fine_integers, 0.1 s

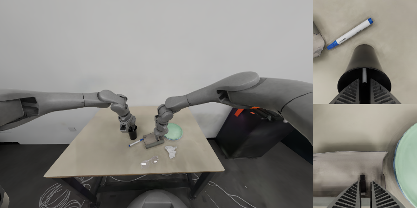R 527 0 40, 21 8 -97, 36 -93 1, 17. L 572 221 108, 36 0 -93, -1 100 0, 15. Base. Camera 49 24 676, 85 0 -53, 1 -100 1
52733,-30,3983,-30343,-5638,-3449,1740,57242,22138,10790,-93,27734,33,1525,0,0,0

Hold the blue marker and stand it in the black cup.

52837,30,5014,-30338,-5634,-3449,1844,57271,22085,12034,-93,27734,33,1559,-15,-12,-1
